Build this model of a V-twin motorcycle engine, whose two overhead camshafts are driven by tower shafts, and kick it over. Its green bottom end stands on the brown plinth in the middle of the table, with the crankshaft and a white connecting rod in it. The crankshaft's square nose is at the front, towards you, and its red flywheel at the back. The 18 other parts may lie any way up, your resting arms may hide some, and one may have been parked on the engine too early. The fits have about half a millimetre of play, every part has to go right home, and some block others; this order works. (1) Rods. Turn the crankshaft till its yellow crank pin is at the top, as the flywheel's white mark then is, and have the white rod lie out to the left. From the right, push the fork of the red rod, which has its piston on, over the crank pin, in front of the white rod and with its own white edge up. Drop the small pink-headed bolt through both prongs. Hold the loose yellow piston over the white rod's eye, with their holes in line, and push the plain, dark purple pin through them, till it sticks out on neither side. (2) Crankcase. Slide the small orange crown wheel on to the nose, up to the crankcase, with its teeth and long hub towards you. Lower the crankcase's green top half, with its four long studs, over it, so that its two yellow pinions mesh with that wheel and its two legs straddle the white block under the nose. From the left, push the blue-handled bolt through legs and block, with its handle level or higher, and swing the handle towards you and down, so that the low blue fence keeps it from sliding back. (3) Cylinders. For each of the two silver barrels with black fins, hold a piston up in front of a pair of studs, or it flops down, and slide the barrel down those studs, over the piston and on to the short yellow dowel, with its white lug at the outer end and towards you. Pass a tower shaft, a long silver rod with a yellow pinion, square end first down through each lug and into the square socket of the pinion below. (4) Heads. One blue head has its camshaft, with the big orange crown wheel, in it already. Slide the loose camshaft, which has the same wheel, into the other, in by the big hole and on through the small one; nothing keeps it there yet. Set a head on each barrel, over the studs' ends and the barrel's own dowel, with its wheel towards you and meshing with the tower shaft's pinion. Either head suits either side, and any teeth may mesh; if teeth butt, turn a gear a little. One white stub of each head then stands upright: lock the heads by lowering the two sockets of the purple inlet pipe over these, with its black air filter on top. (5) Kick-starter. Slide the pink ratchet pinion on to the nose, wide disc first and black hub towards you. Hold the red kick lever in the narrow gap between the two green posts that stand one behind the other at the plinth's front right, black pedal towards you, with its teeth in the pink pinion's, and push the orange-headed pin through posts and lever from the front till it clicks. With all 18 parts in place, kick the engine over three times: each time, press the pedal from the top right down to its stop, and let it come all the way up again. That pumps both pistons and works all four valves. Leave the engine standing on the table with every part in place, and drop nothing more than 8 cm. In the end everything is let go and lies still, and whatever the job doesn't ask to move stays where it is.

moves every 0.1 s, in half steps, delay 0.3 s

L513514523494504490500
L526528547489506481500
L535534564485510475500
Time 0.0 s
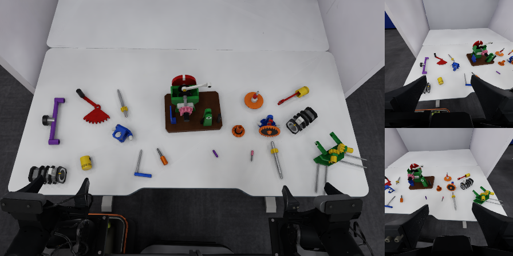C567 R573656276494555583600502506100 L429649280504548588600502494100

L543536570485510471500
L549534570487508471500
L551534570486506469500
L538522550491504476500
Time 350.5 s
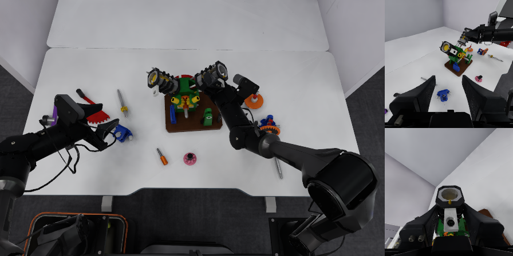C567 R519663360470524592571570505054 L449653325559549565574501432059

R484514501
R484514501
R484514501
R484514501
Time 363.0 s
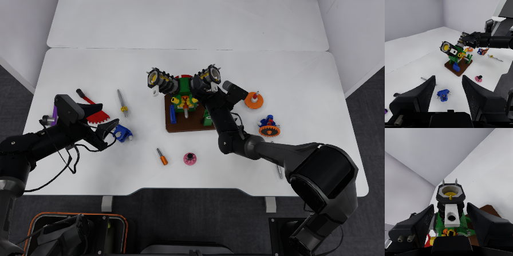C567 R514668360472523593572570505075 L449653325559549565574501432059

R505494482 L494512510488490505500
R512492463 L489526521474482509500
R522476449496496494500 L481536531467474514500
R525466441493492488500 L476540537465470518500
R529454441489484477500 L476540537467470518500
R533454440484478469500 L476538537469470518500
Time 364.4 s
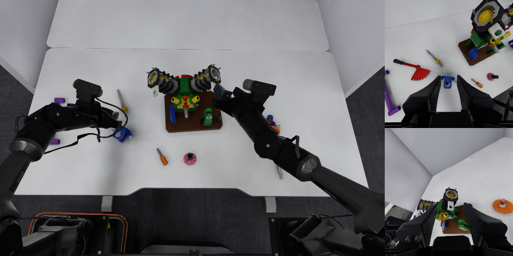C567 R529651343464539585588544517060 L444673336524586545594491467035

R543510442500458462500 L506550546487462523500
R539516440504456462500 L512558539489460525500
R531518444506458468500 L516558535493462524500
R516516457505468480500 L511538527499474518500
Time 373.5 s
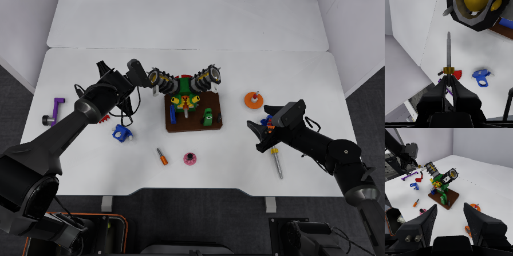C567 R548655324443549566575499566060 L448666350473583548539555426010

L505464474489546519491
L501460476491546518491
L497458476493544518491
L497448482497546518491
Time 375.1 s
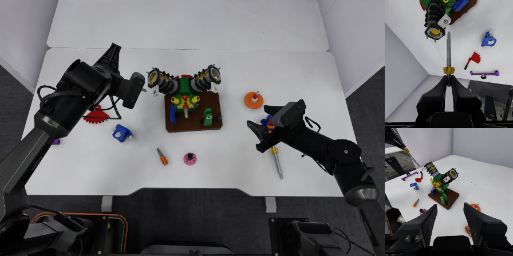C567 R548655324443549566575499566060 L451640344488578561455550427010

L514506503
L512508505
L510508506
L510506506
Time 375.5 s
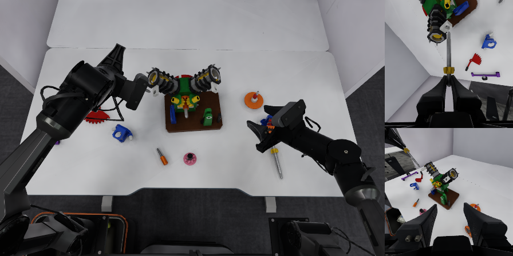C567 R548655324443549566575499566060 L453640344489578562454551427010

L508506504
L508506504
L508504504
L508504504
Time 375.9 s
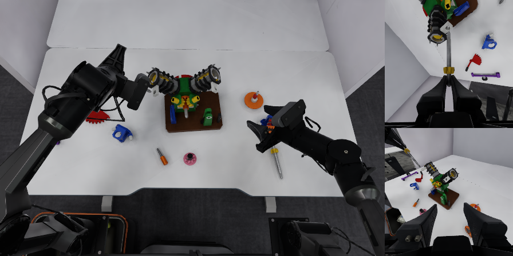C567 R548655324443549566575499566060 L454640344489578562454551427010

L506504504
L504504502
hold
hold
hold
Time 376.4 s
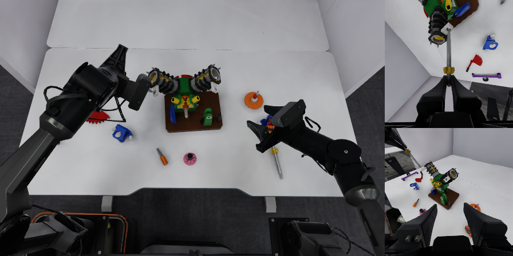C567 R548655324443549566575499566060 L455641344490578562454552428010

hold
L502502502
L506502502
L506504502
L506504502
L504502502
L504502500
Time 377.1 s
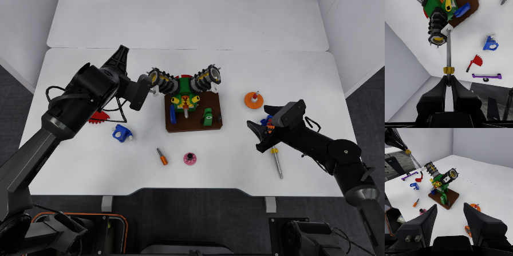C567 R548655324443549566575499566060 L455641345490578562454552428010

L504504500
L504504500
L504504500
L506506500
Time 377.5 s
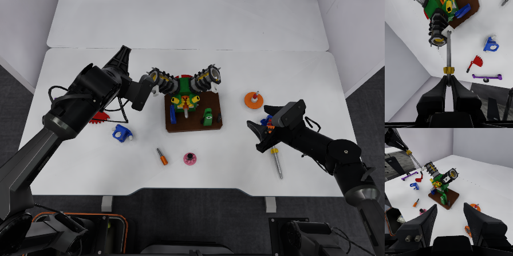C567 R548655324443549566575499566060 L456642345490577562454552428010

L508508502
L510510502
L510510502
L510506502
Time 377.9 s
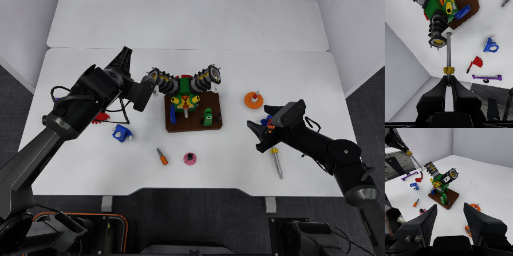C567 R548655324443549566575499566060 L457643345490577562454552428010

L506506502
L506504500
L506504500
L506504500
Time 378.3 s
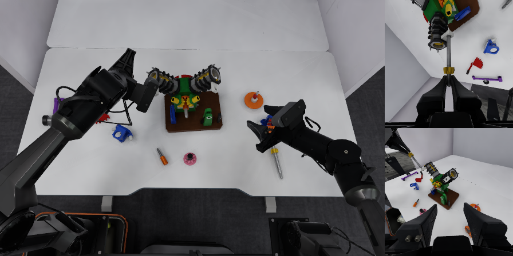C567 R548655324443549566575499566060 L458644345490578562454552428010

L504502500
L504504500
L508506502
L510508502
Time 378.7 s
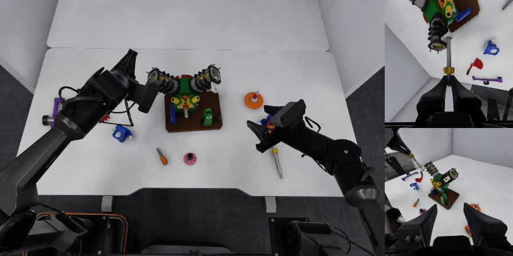C567 R548655324443549566575499566060 L459645345490578562454552428010

L512510501
L512510501
L510506500
L510508500
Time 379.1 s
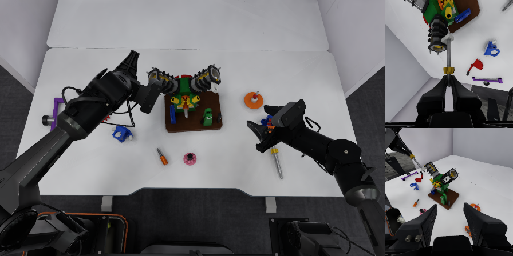C567 R548655324443549566575499566060 L460646345489578562454552428010

L510508502
L508506502
L510508502
L512508499
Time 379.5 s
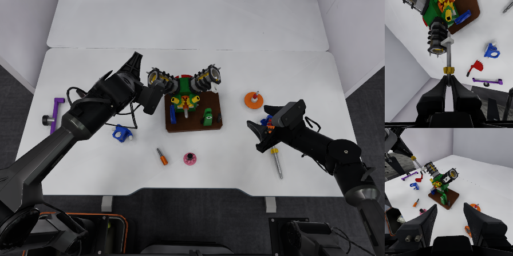C567 R548655324443549566575499566060 L462648345489578562454552428010

L508506500
L508506502
L510508502
L508506502
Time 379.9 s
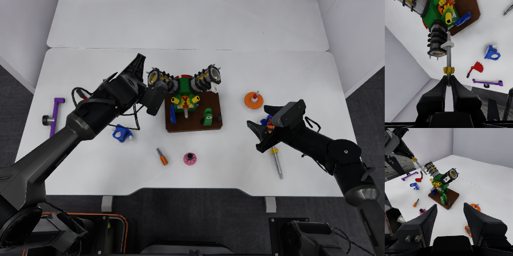C567 R548655324443549566575499566060 L463649345489578562454552428010

L510508502
L510508502
L508506500
L508506500
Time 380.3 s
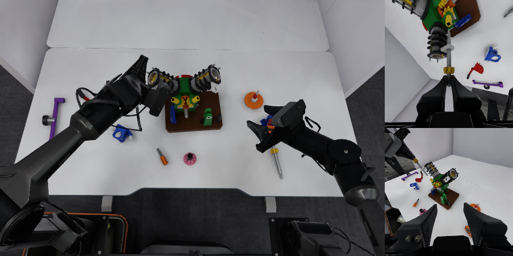C567 R548655324443549566575499566060 L465651345489578562454552428010

L510508502
L508506502
L508506502
L508506500
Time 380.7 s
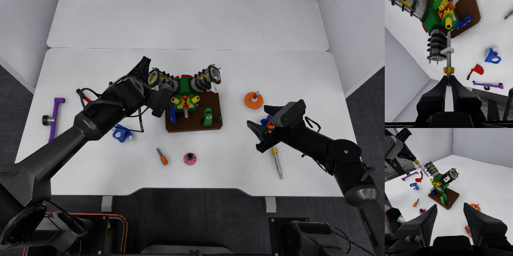C567 R548655324443549566575499566060 L466652346489578562454552428010

L508506500
L508506502
L506504502
L506504502
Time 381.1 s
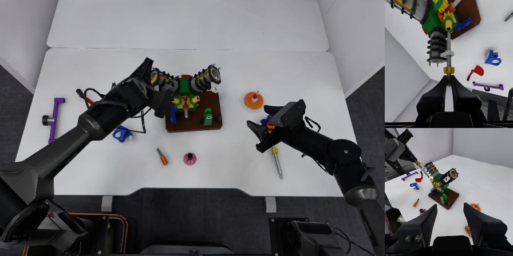C567 R548655324443549566575499566060 L468653346489578562454552428010

L504502500
L504502500
L504502500
L504502502
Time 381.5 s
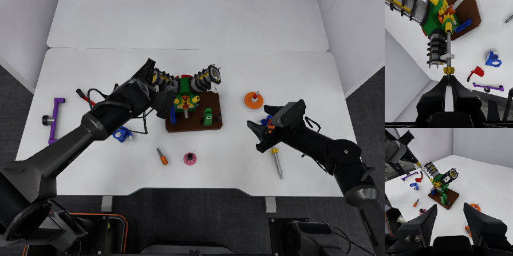C567 R548655324443549566575499566060 L468654346489578562454552428010

L506504502
L508506502
L510508502
L512510501
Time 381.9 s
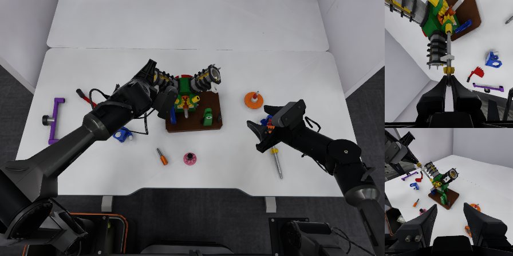C567 R548655324443549566575499566060 L469655346489578562454552428010

L514510501
L514512501
L516514501
L500500500500500500491
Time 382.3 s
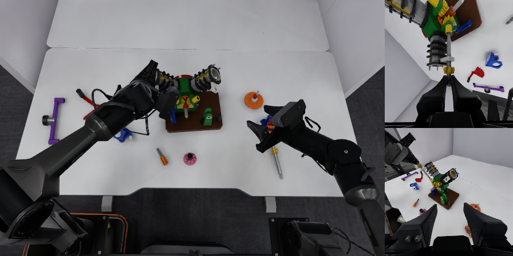C567 R548655324443549566575499566060 L470655346489577563453552428010

hold
hold
hold
L502502500500500500514
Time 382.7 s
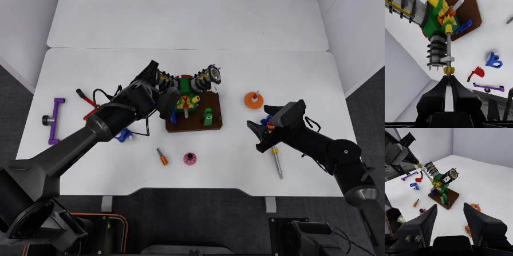C567 R548655324443549566575499566060 L470655346488577563453552428010

L502502500500500500508
L502502500500500500505
hold
hold
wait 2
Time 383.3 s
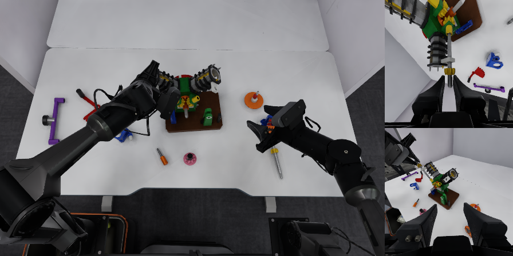C567 R548655324443549566575499566060 L470656346489577563453552429018

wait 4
L498500498500500500482
L498500500500500500482
L500500500500500500491
L500500500500500500491
L500500500500500500491
hold
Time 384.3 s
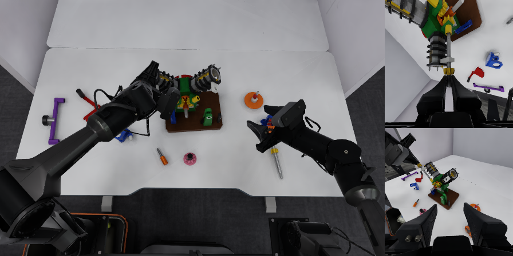C567 R548655324443549566575499566060 L470656346488577563454552428010

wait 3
L504502502506508500491
L506504502514516499491
L508504502520520501491
L510504502522522501491
L508504504522522501491
L508504504522522501491
L508504504520522501491
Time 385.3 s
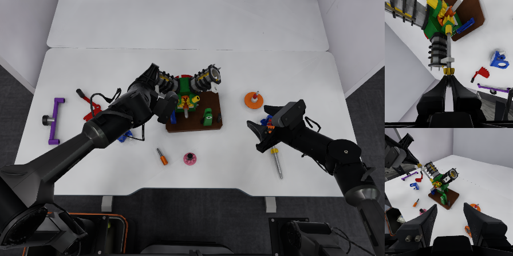C567 R548655324443549566575499566060 L470656346494571571447558438010

L508504502520522501491
L508504504522524501491
L508506504522524499491
L508506504518520499491
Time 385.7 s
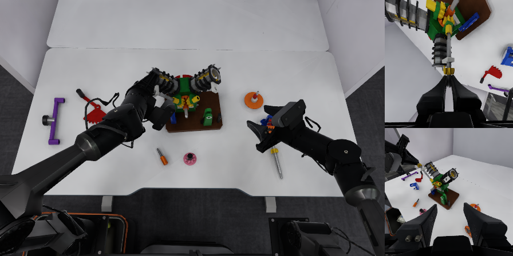C567 R548655324443549566575499566060 L470656346502561579440564452010

L508504504514518499491
L508506504510514498491
L510506502508512498491
L510508502504508498491
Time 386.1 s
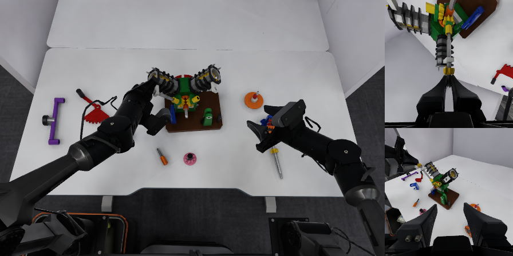C567 R548655324443549566575499566060 L470656346510552585434568467010

L512510503
L512512503
L514514503
L516516503
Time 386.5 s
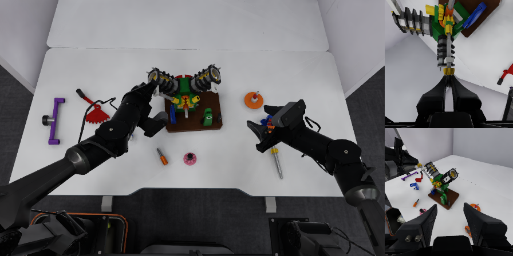C567 R548655324443549566575499566060 L470656346514548587432569473010

L516518503
L500500500500500500491
hold
hold
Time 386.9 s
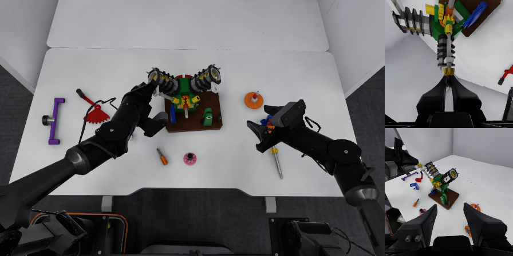C567 R548655324443549566575499566060 L470656346514547587433569473010

hold
L502502500500500500514
L502502500500500500508
hold
hold
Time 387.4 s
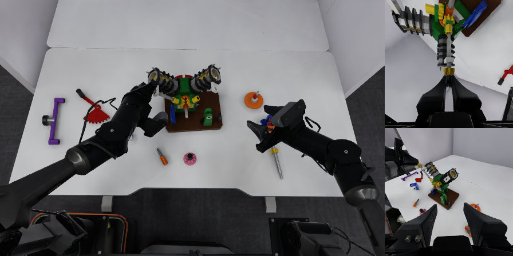C567 R548655324443549566575499566060 L470656346514547587433569473012

hold
hold
hold
hold
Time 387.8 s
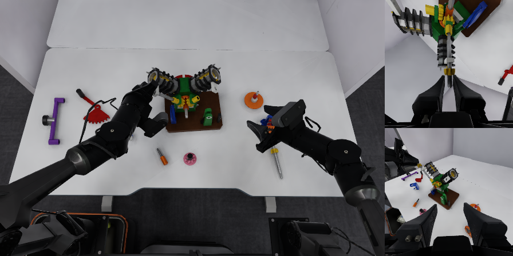C567 R548655324443549566575499566060 L470656346514547587432569473018

hold
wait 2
L500502500492494498500
L500502500486486499500
L500500500480482499500
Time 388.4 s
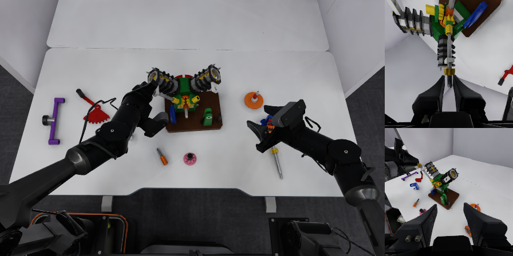C567 R548655324443549566575499566060 L470656346514547587433569473018

L496494502480478499500
L492494502480476499500
L492494502480476499500
L492494502478476499500
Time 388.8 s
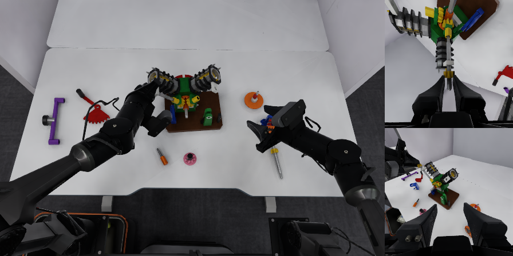C567 R548655324443549566575499566060 L471657346508555583435566462018

L492492502478476499500
L492492500478476499500
L490494500478476499500
L488492501480478499500
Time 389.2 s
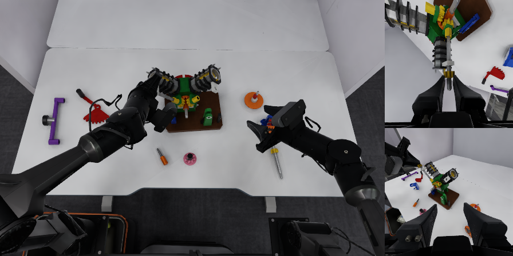C567 R548655324443549566575499566060 L472657346498565576441561447018

L488492501480478499500
L488492501478476499500
L488492499478476499500
L488490499482480499500
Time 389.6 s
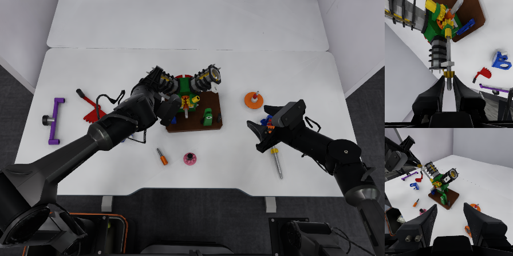C567 R548655324443549566575499566060 L472657346490573568448554434018

L488490499486484499500
L488490501492490498500
L488490501496494498500
L488490501
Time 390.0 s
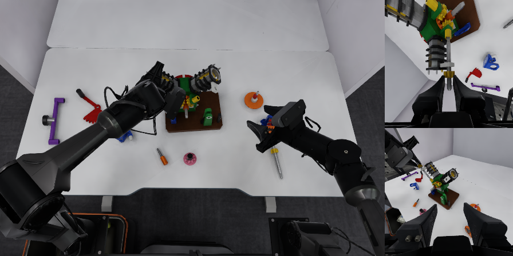C567 R548655324443549566575499566060 L472657346484580558456547424018

L488490501
L488490501
L490490500
L492490500
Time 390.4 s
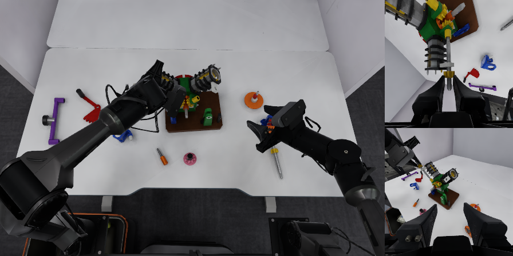C567 R548655324443549566575499566060 L472657346483581557457546422018

L494492500
L496494500
L498494500
hold
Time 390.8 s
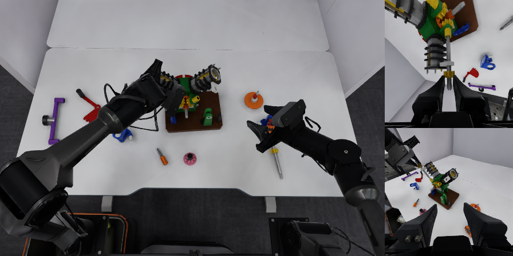C567 R548655324443549566575499566060 L471657346483581556458546422018

hold
hold
hold
L502500500500500500482
